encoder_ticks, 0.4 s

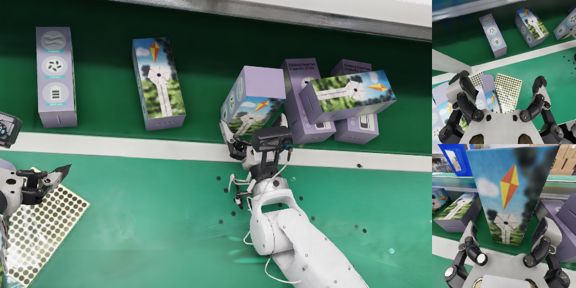R joints -80 -80 51 -77 -75 23 -18, 497 -48 86, 98 21 -1, 21 -98 1, 120. L joints 111 -81 -122 -133 52 -29 -61, 345 352 196, 76 -20 -61, -25 -97 1, 120. Camera 135 211 849, 35 -22 -91, -1 -97 23
1141,1136,2634,1174,1199,2311,1847,120,3307,1131,658,539,2639,1715,1350,120

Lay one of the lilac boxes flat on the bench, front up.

1169,1124,2640,1202,1203,2302,1851,120,3307,1131,658,539,2639,1715,1350,120
